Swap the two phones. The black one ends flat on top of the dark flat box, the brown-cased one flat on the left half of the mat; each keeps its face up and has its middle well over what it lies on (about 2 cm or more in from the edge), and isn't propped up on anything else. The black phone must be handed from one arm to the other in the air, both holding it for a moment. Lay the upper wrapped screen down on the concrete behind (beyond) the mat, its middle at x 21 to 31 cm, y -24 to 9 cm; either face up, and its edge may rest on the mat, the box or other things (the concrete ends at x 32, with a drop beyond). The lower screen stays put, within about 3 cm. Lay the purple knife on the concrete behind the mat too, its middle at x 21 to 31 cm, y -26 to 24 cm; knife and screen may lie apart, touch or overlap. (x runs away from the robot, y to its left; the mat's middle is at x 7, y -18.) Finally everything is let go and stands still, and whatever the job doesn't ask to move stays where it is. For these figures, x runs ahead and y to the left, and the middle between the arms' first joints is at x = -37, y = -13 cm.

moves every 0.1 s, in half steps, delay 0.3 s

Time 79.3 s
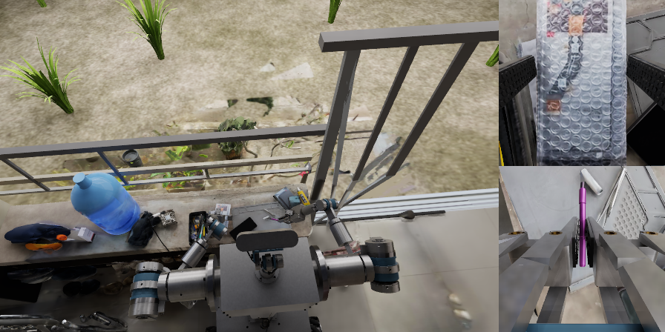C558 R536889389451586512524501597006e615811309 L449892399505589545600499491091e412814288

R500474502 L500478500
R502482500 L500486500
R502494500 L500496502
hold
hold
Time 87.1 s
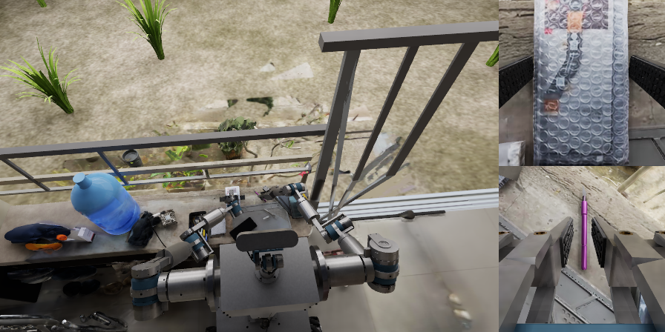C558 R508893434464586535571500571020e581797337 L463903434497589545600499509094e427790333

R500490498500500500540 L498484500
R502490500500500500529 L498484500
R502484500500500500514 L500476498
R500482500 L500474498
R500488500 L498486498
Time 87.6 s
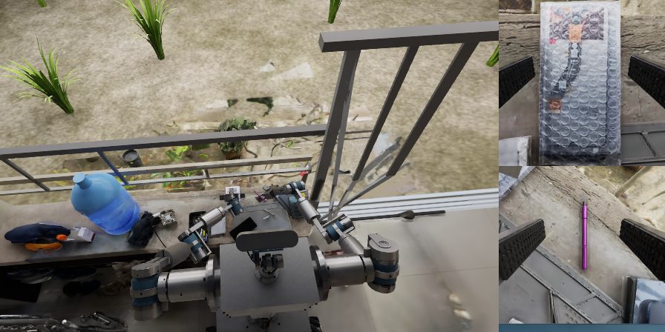C558 R508890433464586535571500571085e582798337 L464897434497589546600499508094e424791333

L498498500
hold
hold
hold
L500500496498504500500e496502500
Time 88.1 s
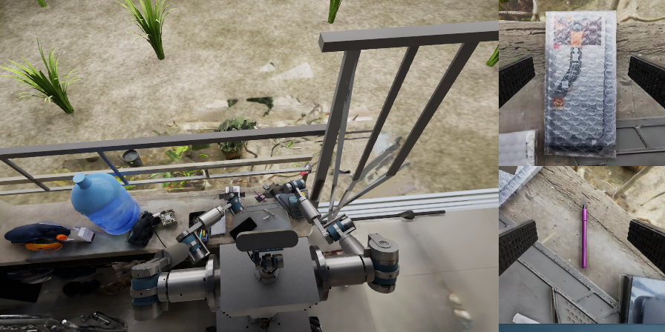C558 R508887433464586535570500571092e583798337 L464893434497589546600499508094e422793332

L503502484498512502500e485508493
L507504468498522504500e469518483
L510508449496534506500e456524474
L516510429494542505500e445528467
L520510407492548505500e437528463
L526508388492554505500e433526456
L529506374492556503500e434524454
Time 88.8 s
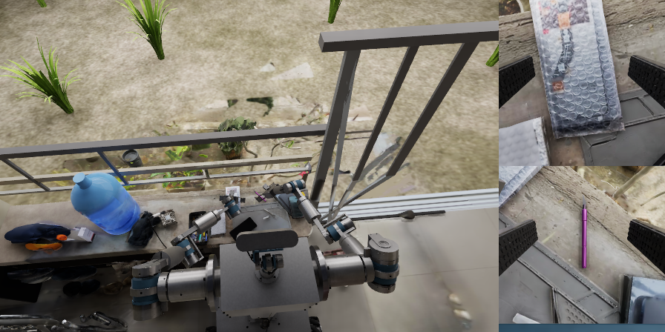C558 R508887433464586535570500571092e583798337 L466894426504590543599503486094e414796328

L529502366490556501500e436518454
L527498368490552499500e443512459
L522496379492544497500e451508464
L516494405494532497500e462506471
L509496443496518500500e479502484
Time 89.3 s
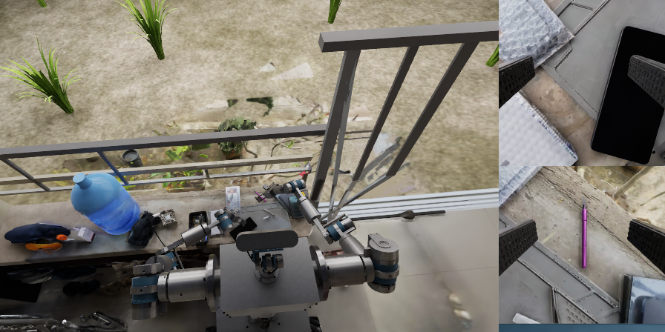C558 R508887433464586535570500571092e583798337 L476894390522593528574502433094e397802316

L502500478498508500500e492500495
L498500496
hold
hold
hold
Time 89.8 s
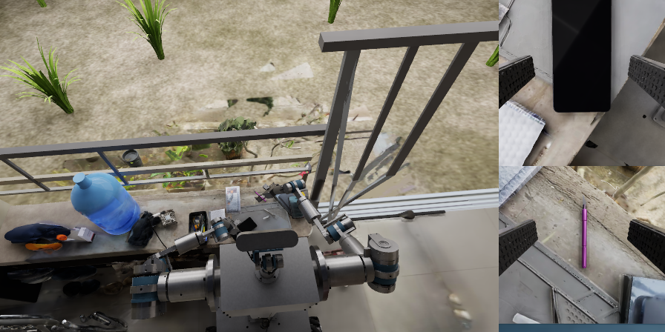C558 R508887433464586535570500571092e583798337 L478893376527594521562499422094e391803312

R506502497498502500500e500500500
R525504490494510499500e509508493
R550508480490520499500e521516484
R575512470486526497500e530522474
R597512464484532495500e537526467
R614510461487538493500e543528462
R624508456487542493500e546528458
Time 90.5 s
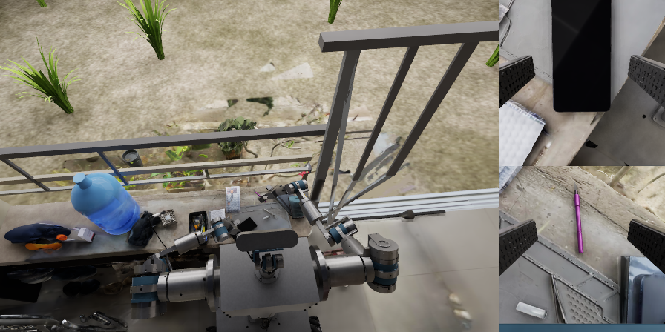C558 R516888430468589534578504562092e586801334 L478893376527594521562499422094e391803312

R628502455489544491500e544524458
R624498458491542489500e539520461
R608496463495536492500e535516467
R583494469497528494500e528512472
R550496480498516496500e515506483
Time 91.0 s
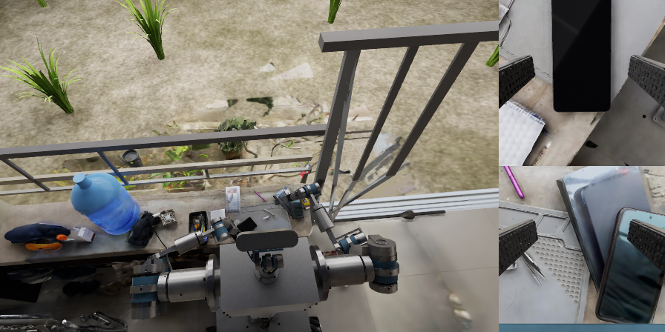C558 R547889419487594531596504527092e597807324 L478893376527594521562499422094e391803312

R519500494e504502494
R504500498
hold
hold
hold
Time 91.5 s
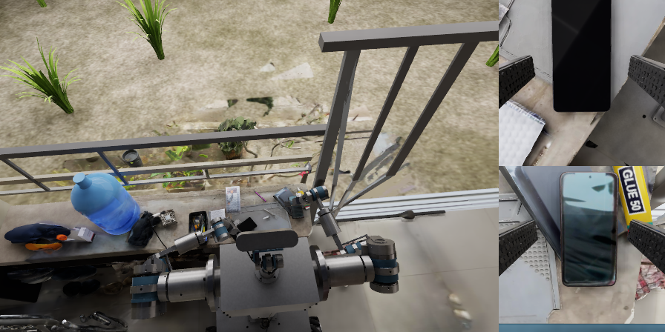C558 R561888414496595531600501510092e602809319 L478893376527594521562499422094e391804311

R502504500 L500504500
R502508500 L502508502
R502508500 L502508500e525522470
R504508500 L502506500e531526461
R504508500 L502508496
R502506498 L502506498
R502504498 Le526516474
R502504500 L502502500e533520467
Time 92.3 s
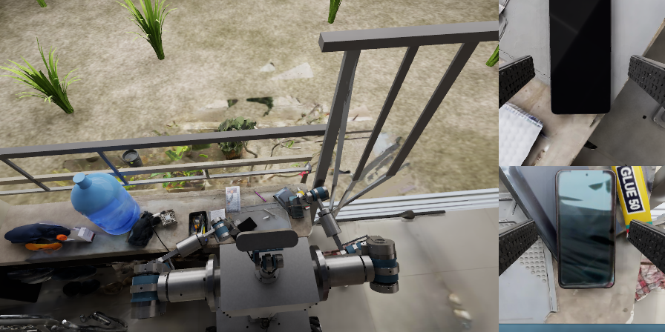C558 R563889414497595531600501509092e603810318 L478895376528594520562499422094e395807306

R500504500 L504504498
R500504498 L502504500
R502504500 L500504500
R502506500 L500504500e520510482
R502506500 L502504500e524510478
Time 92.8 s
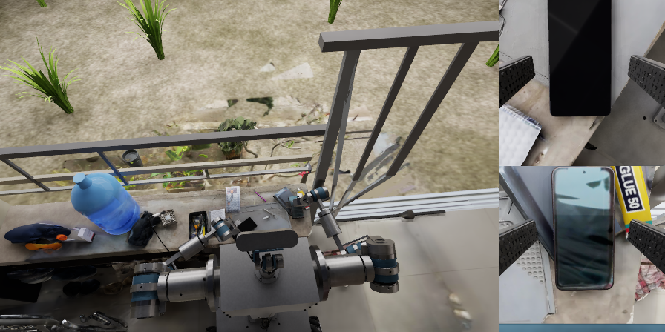C558 R563891414497595531600500509092e603810318 L478896376528594520562499422094e399809302

R502504498 L504504498
R502504498 L500504500
R502504500 L500504500
R500504500 L502504500
R502504500 L502504500e515506489
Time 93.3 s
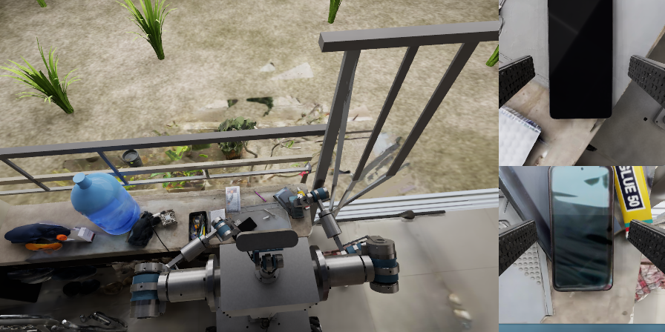C558 R564892414497595531600500509092e603810318 L479897377528594520562499422094e402811300

Le513506489
hold
hold
hold
R498510500 L500508500
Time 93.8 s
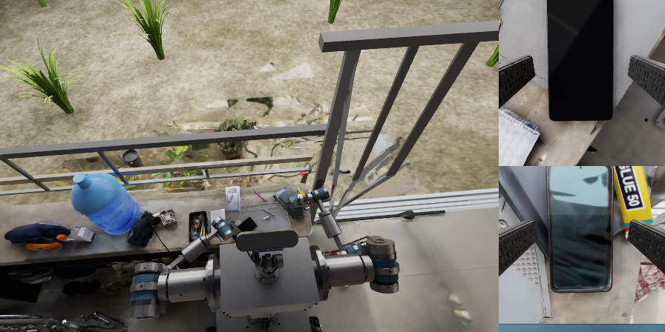C558 R564893414497595531600500509092e603810317 L479897377528594521562499422094e404811299

R500520500 L500516500
R500516500 L500516500
R500510500 L500512500
R500504500 L500504500
hold
R500500500500500500460 L500500500500500500460
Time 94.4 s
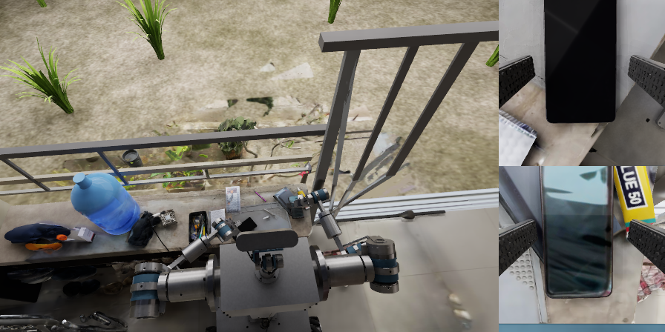C558 R565896414497595531600500508092e603810317 L479900377528594520562499422094e404811298

R500500500500500500460 L500500500500500500460
R500500498500500498460 L500500500500500500460
R500502498500500500460 L500500500500500500460
R500500500500500500460 L500500500500500500460
R500500500500500500460 L500500502500500500460
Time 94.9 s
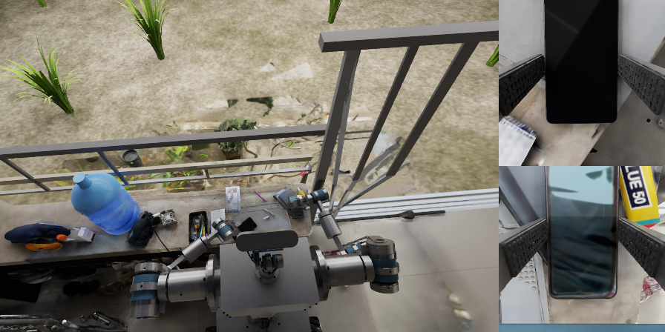C558 R564896414497595531600501509073e603810317 L479901377527594520562499422076e404811298

R500490500 L500490500
R500480500 L500480500
R500478500 L500476500
R500478500 L500474500e506502495
R500478502 L500472500e506502495
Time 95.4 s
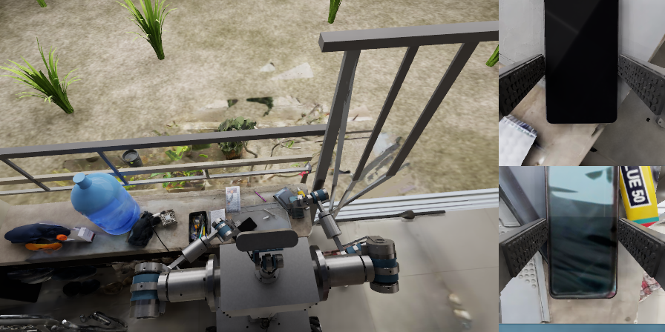C558 R564895413497595530600500509073e603810317 L478900376527594520562499422076e404811298

R500480502 L500472500
R500480502 L500472500
R500478500 L500472500
R498482500 L500478500
R500490502 L500490500
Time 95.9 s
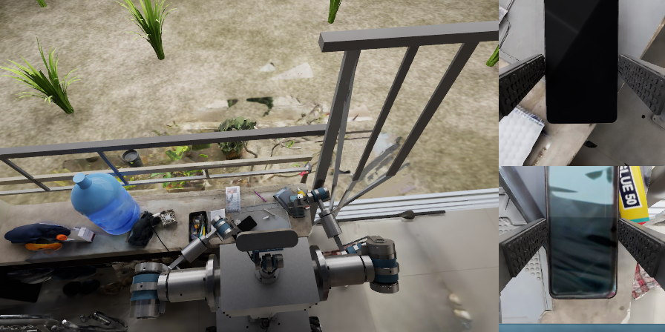C558 R564890413497595530600500509073e604810317 L478892376527594520562499422076e405811298

R500496502
hold
hold
hold
hold
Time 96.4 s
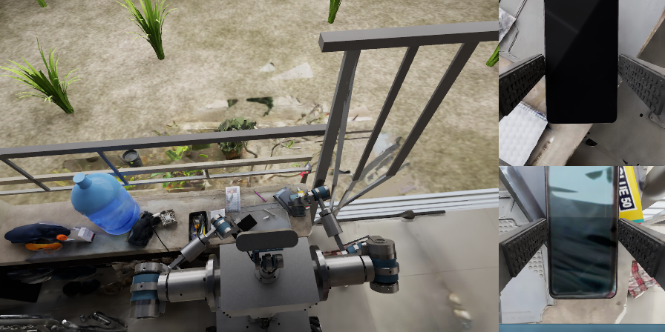C558 R564887413497595530600500509073e604810318 L478889377527594520562499422076e403811298

L462498499500496500490e471498491
L378486494500490500490e406490472
L324470491500488502490e363476460
L360468490500492502490e390472469
L438486495e451486486
L488498497
hold
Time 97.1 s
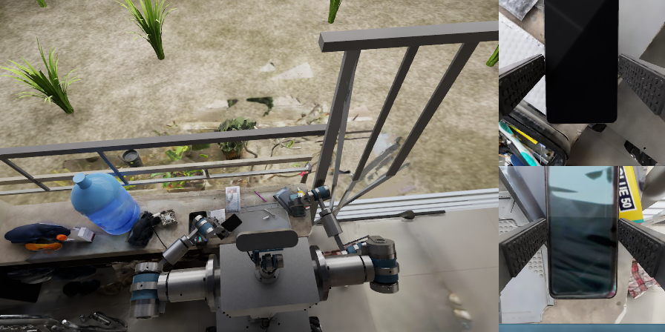C558 R564887413497595530600500509073e604810318 L454884376526594522567499426076e387808294

hold
hold
R480504496498492500490e494498503
R429514484496474502490e477498508
R368520469496452502490e457496512
R326522451496436502490e440492517
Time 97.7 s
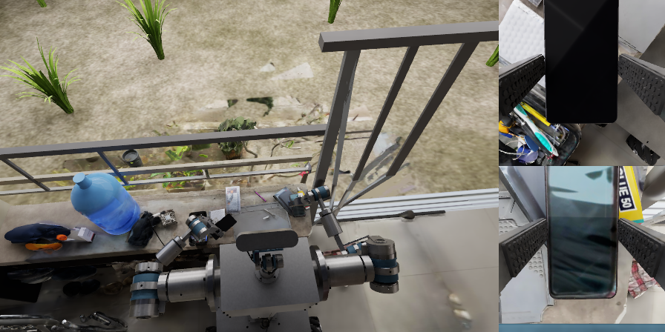C558 R564887413497595530599500510073e602809318 L449883375525594522568499427076e381807292

R303518437498426504490e432488518
R301514427500422504490e428484518
R320508424502426502490e430482516
R349504429504436500490e439482513
R388502442506450501490e453486508
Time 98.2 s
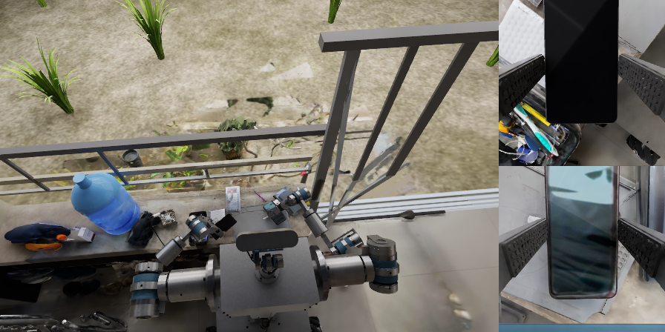C558 R524892401481596521579502561073e590808322 L449883375525594522568499427076e381807292

R437498467504470500490e474492504
R477500488500490500490e490496501
R496500500
hold
hold
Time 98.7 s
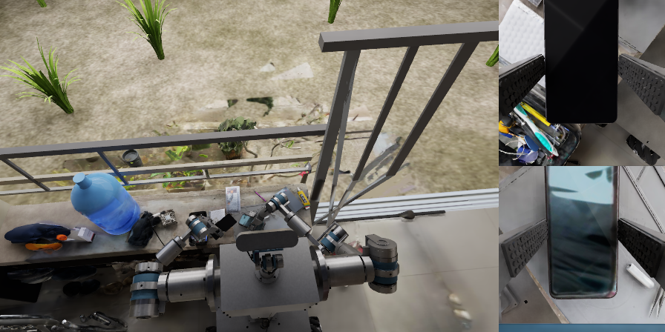C558 R493893386473595512543501590073e578804325 L449883375525594522568499427076e381807292

hold
R500512496
R501522492
R501526490
R501518494
R500510496
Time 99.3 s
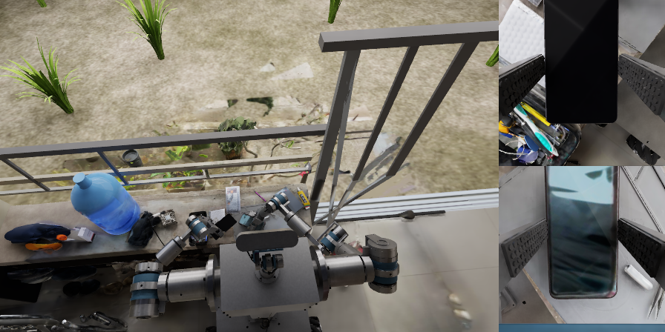C558 R494895387473595513543500590073e577804325 L449883375525594522568499427076e381807292

R500506498
R500506498
R500508498e509500507
R500504498500500500521e509500507
R500500500500498500521
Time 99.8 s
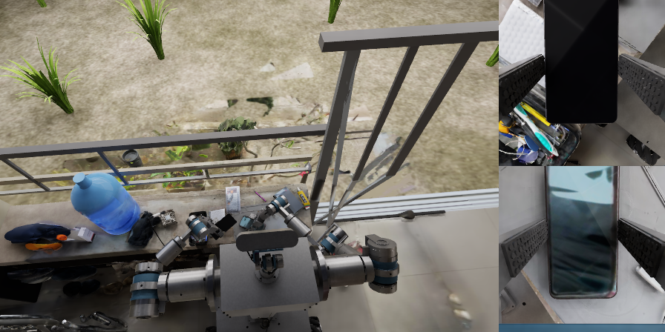C558 R494899385473595512543501590073e577805323 L449883375525594522568499427076e381807292

R500500500500500500519
R500500500500500500505
hold
hold
hold
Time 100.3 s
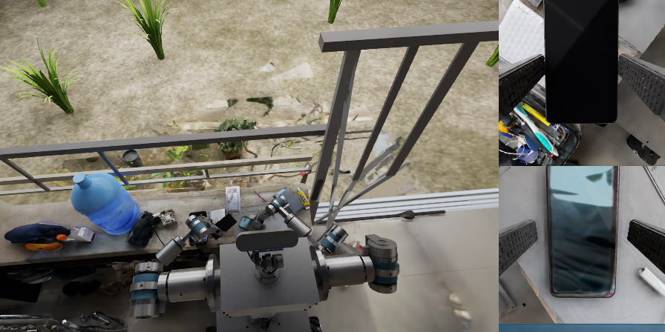C558 R493899385472595512542501591092e578804324 L449883375525594522568499427076e381807292

R500490500
R502478500
R500480500
R500482500502486502500
R500476498502472504500
R502474498500468504500
R500474500500468504500
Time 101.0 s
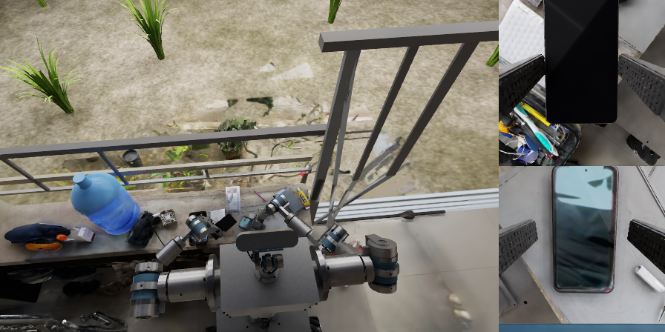C558 R493895384471595512539500592092e579804325 L449883375525594522568499427076e381807292

R500472500500468504500
R500474498502468504500e517488532
R500474500501468506500e515486531
R502474500500466504500
R500484500500484502500
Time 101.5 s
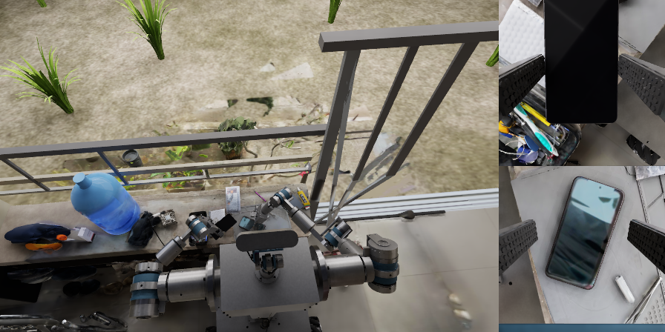C558 R493888384465594503509501600092e583802331 L449883375525594522568499427076e381807292

R500494502
hold
hold
hold
hold
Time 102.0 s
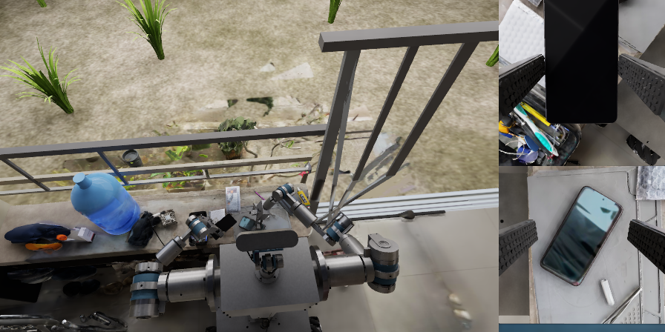C558 R493884384463593497491500600092e585800336 L449883375525594522568499427076e382807293

L508504503500504500490e505500506
L530514507498516500490e516500523
L557522515498530500490e532500547
L577524521498540500490e543496564
L586522523498546500490e552490577
L590516526500548498490e554482579
L586508525502546498490e554476577
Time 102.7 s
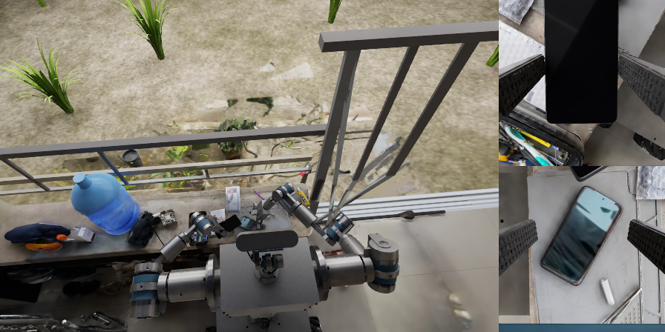C558 R493884384463593497492500600092e585800336 L457887377528594517554499416076e386806299

L572502524502542498490e548474568
L555498519502532498490e540476554
L533496513500516498490e523484532
L514496505500506500490e511494513
L502498502
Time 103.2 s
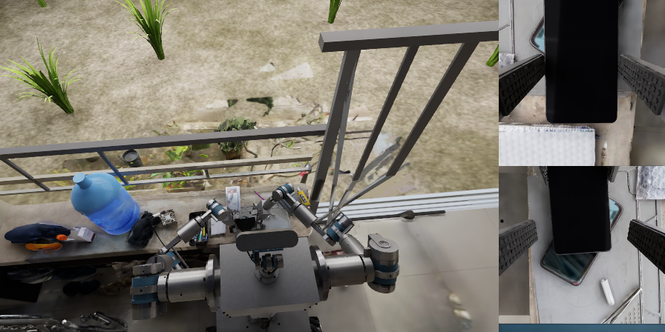C558 R493884384463593497492500600092e585800336 L478891382534594504513499401076e399802317

hold
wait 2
L504488500
L508476501
L506484503
L506484501
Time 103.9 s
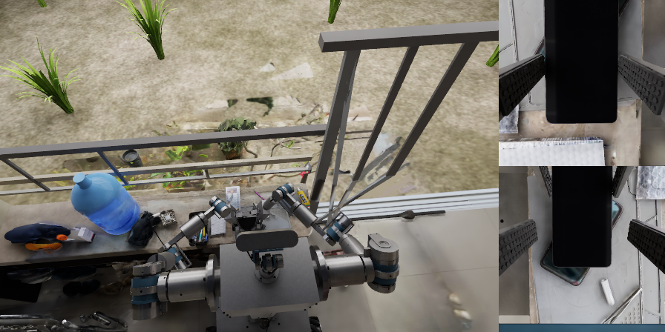C558 R493884384463593497492500600092e585800336 L482890383534594502508499400076e402800321

L508478501
L506484501e510504495
L502494500e509506493
hold
hold
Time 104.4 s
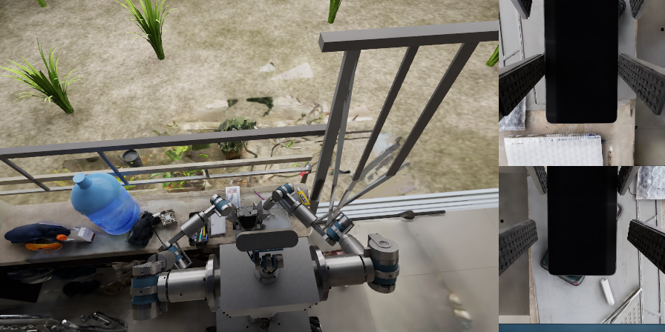C558 R493884384463593497492500600092e585800336 L484884384534594502508499400076e402800322

hold
R500500500500500500460
R500500500500500500460
R500502500500500500460
R500500500500500500460
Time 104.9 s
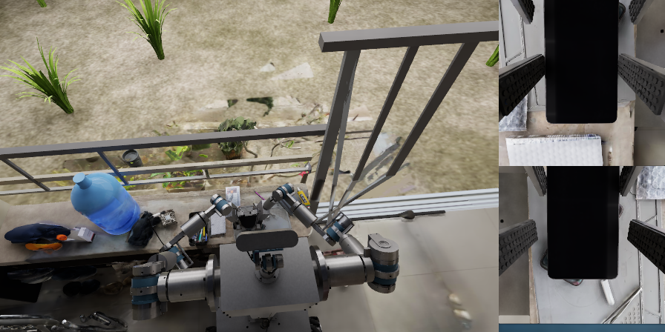C558 R493884384463593497492500600081e585800336 L484884384534594502508499400076e403800322

R500500500500500500460
R500500500500500500460
hold
hold
hold
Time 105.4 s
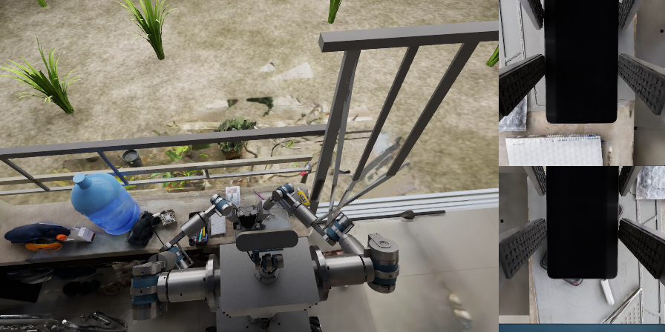C558 R493884384463593497492500600076e585800336 L483884384534594502508499400076e403800322

hold
L500500500500498500518
L500500500500498500518
L500500500500500500516
L498500500500500500505
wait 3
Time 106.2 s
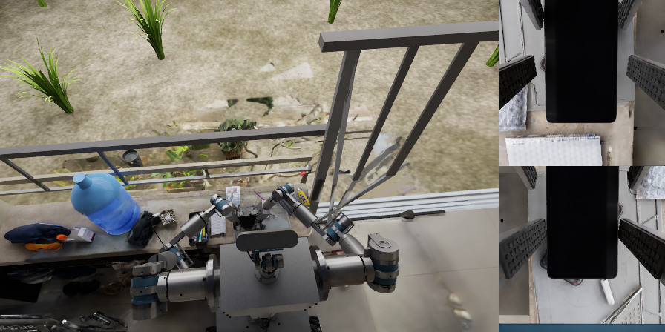C558 R493884384463593497492500600076e585800336 L484884384534594502509499400092e403800321

L496490500
L492478499
L490478499
L490478499
L490476499
L490480501
L496490500
